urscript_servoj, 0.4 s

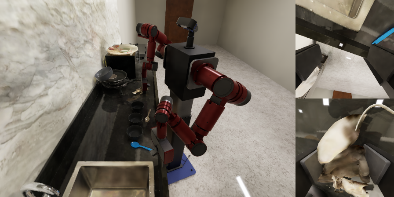R joints 29 117 101 112 153 -13 69, 220 -302 19, -4 -20 -98, 24 95 -20, 54. L joints -120 -82 110 -115 -28 141 -38, 378 436 79, -4 0 -100, 3 -100 0, 78. Camera 587 818 730, -28 -78 -56, -94 34 0
servoj([0.5050, 2.0379, 1.7589, 1.9478, 2.6716, -0.2291, 1.2087]) # right
rq_move(79) # right
servoj([-2.0940, -1.4314, 1.9260, -2.0142, -0.4957, 2.4585, -0.6574]) # left
rq_move(0) # left

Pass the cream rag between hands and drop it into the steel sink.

servoj([0.6007, 1.9771, 1.8334, 1.9513, 2.6653, -0.3324, 1.1926]) # right
rq_move(213) # right
servoj([-2.1328, -1.4407, 1.8810, -2.0162, -0.5551, 2.4604, -0.6177]) # left
